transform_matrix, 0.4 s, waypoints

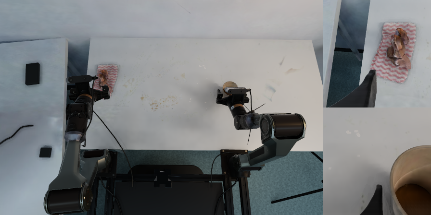R 333 -272 50, 82 5 -58, 6 -100 0, 82. L 271 324 189, 68 10 -73, 13 -99 -1, 91. Camera -40 44 964, 30 0 -96, 3 -100 1
right matrix: 0.575 0.058 0.816 0.333 0.031 -0.998 0.049 -0.272 0.818 -0.003 -0.576 0.050; gripper: 0.082
left matrix: 0.723 0.129 0.679 0.271 0.087 -0.992 0.096 0.324 0.686 -0.011 -0.728 0.189; gripper: 0.091

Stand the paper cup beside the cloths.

right matrix: 0.576 0.058 0.815 0.333 0.031 -0.998 0.049 -0.272 0.817 -0.003 -0.577 0.050
left matrix: 0.719 0.137 0.681 0.271 0.100 -0.991 0.094 0.324 0.688 0.000 -0.726 0.192; gripper: 0.092
